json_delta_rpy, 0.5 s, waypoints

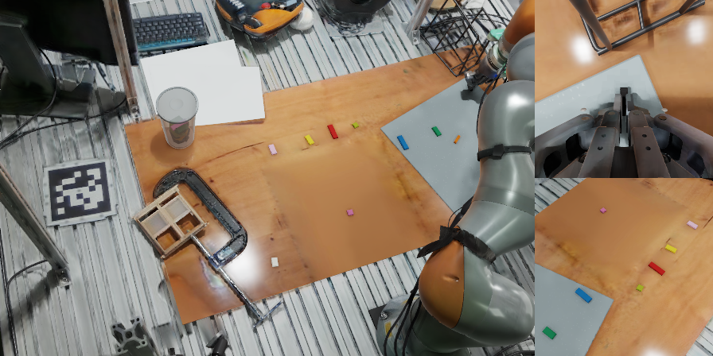R 642 -511 24, 18 -3 -98, -15 -99 1, 6. Camera -76 569 1345, 40 -23 -89, -32 -94 10

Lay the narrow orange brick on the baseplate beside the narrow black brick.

{"arm": {"position": {"x": -1.9, "y": 0.7, "z": 0.0}, "rotation": {"roll": 0.2, "pitch": 0.7, "yaw": -0.3}, "grip": 0.24}}
